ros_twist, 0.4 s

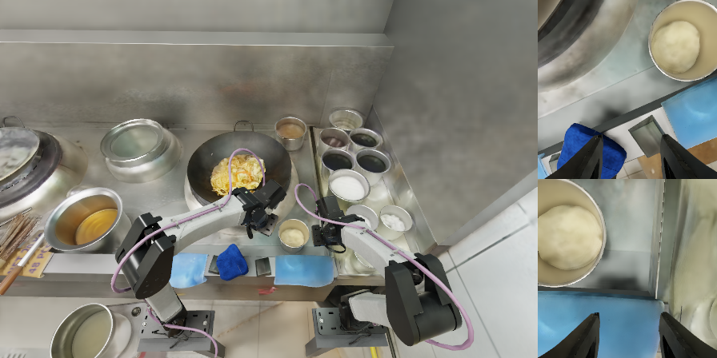R 255 -213 129, 35 -1 -94, 3 -100 2, 38. L 272 -1 197, 32 -13 -94, -44 -90 -3, 37. Camera -128 -9 917, 64 -2 -77, -2 -100 1

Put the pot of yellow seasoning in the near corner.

right_twist: {linear: {x: 0.035, y: 0.110, z: -0.031}, angular: {x: -0.07, y: -0.04, z: 0.13}}
right_gripper: {position: 0.038}
left_twist: {linear: {x: -0.008, y: 0.094, z: 0.061}, angular: {x: -0.06, y: -0.04, z: 0.03}}
left_gripper: {position: 0.038}
